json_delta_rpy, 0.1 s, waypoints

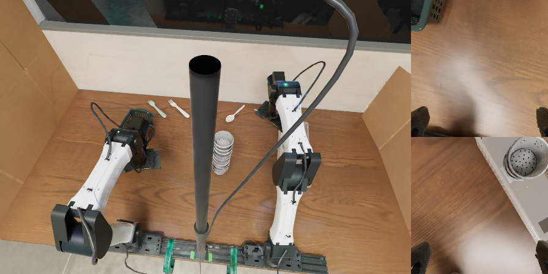R 460 -243 220, 23 -18 -95, -63 -78 0, 91. L 239 244 177, 15 5 -99, 23 -97 -1, 92. Camera -112 -8 930, 56 4 -83, 9 -100 2

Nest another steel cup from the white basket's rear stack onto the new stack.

{"right": {"position": {"x": 28.6, "y": -76.6, "z": -31.8}, "rotation": {"roll": 0.4, "pitch": -3.5, "yaw": -24.8}, "grip": 1.00}, "left": {"position": {"x": 0.5, "y": -0.5, "z": 0.7}, "rotation": {"roll": -0.2, "pitch": 0.0, "yaw": -0.3}, "grip": 1.00}}
